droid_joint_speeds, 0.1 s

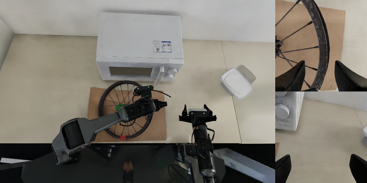R joints -6 27 -9 -17 16 5, 205 -330 184, 85 -15 -50, -4 -98 22, 86. L joints -68 112 -97 8 66 -74, 210 -102 182, 22 -17 -96, 8 -98 19, 41. Camera 17 2 984, 32 -6 -95, -1 -100 6

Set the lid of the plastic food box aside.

[0.01, -0.01, 0.00, 0.03, 0.01, 0.00, 0.15, 0.03, -0.04, 0.05, -0.02, -0.02, 0.01, 0.57]
